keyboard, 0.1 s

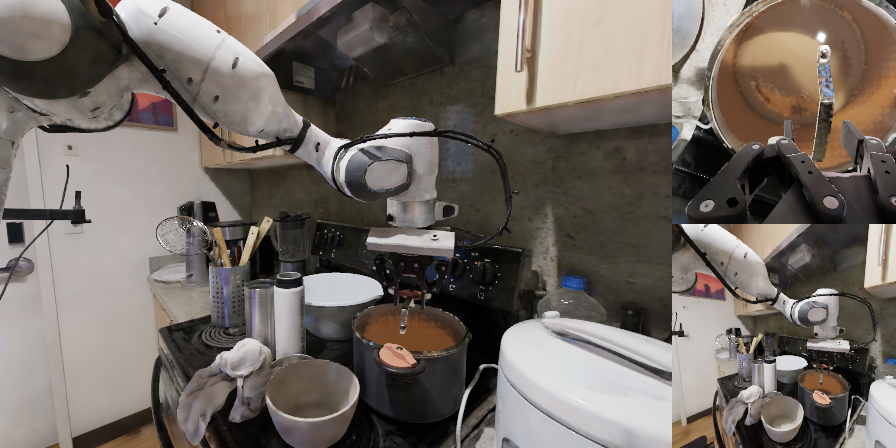R 149 227 582, 6 98 18, -93 -1 36, 48. Camera 409, 0 12 99, 100 0 0

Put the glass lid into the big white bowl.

> a1 x1
